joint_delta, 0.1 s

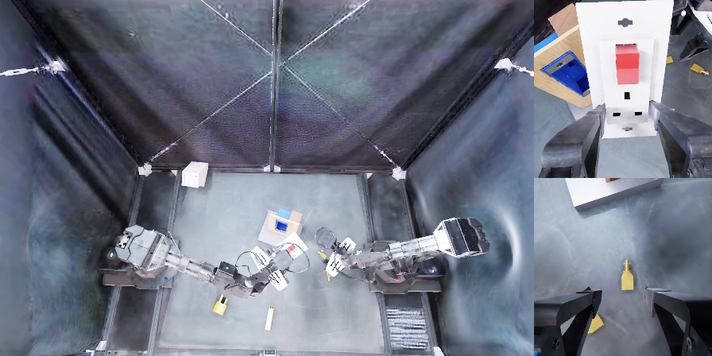R joints 5 -19 62 -31 32 69, 29 -225 55, 24 32 -91, 78 -62 -1, 42. L joints -17 14 1 53 62 -74, -1 -36 216, 58 -51 -63, -75 -64 -18, 42. Camera -219 18 1251, 44 0 -90, 2 -100 1

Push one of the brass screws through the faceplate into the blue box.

R500511506500496502499 L464587502635576315458
